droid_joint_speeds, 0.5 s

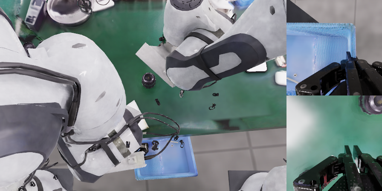R joints -5 13 36 -145 -20 154 89, 387 -75 53, 2 0 -100, 69 72 1, 12. L joints -49 22 -13 -157 -98 160 27, 104 48 -57, -34 -27 -90, -17 96 -22, 3. Camera 4 -6 863, 34 3 -94, 1 -100 -3

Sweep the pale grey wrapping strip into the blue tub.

[0.64, 0.08, -0.83, 0.33, 0.35, -0.19, 0.09, 0.86, 0.00, 0.00, 0.00, 0.00, 0.00, 0.00, 0.00, 1.00]
